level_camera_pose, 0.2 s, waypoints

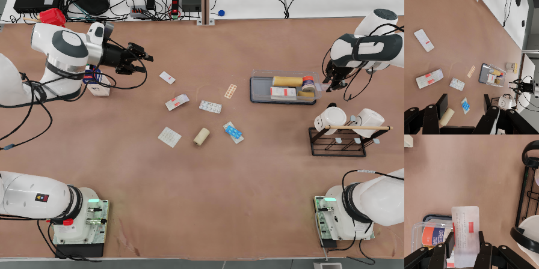R 531 913 573, -4 100 -9, 10 -8 -99, 42. L -220 749 569, 74 64 21, 61 -77 18, 62. Camera 1038, -2 93 36, 100 2 0
R633728393496600491510492401042 L445687392574564521561423518062

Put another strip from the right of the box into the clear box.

R624726396500599489505489401002 L445687392574564520561423518062
